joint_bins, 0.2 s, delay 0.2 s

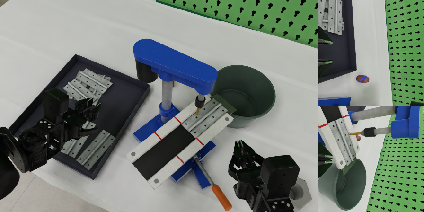R joints 7 -29 6 -124 -22 40 16, 499 -163 212, 78 51 -37, 55 -83 3, 0. L joints 19 25 -5 -124 24 36 16, 472 248 136, 91 -4 -42, -7 -100 -6, 24. Camera 216 -96 772, 46 23 -86, 45 -89 0

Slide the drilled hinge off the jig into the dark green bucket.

123 120 132 126 125 137 138 0 137 131 131 119 135 142 128 56
